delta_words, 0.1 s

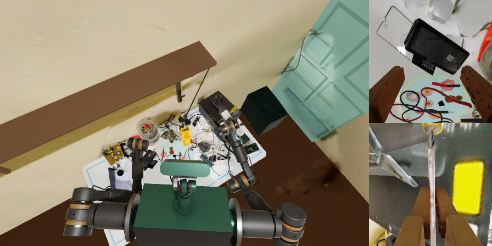R 264 1222 611, -4 83 56, 58 47 -66, 4. L -276 1227 338, 0 100 1, -4 -1 100, 47. Camera 1367, -1 91 42, 100 1 0

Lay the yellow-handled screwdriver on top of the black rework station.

R close 4 L open 1
